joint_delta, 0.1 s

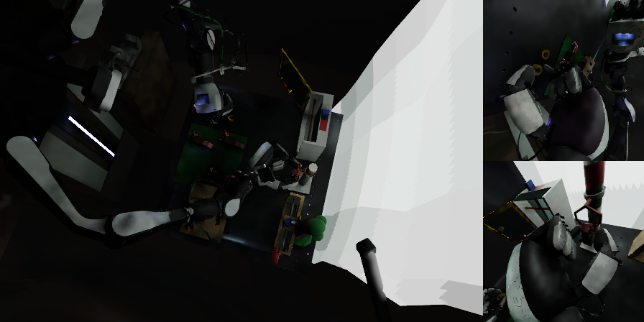R joints -31 -96 104 -49 39 -109, 612 16 87, 92 1 -40, 1 -100 0, 30, tips 19 100 73, 20 45 78, 16 74 8, 35 72 0, 52 73 -14. L joints 57 -44 48 43 -37 73, 342 177 24, 1 1 -100, 31 -95 -1, 19, tips 33 -91 67, 30 -44 69, 21 -72 11, 36 -69 -3, 50 -67 -14. Camera 531 -268 1162, -7 25 -97, 97 26 0

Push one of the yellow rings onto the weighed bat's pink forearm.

R485486517512510481506t500500500 L500500500500500500493i500501500
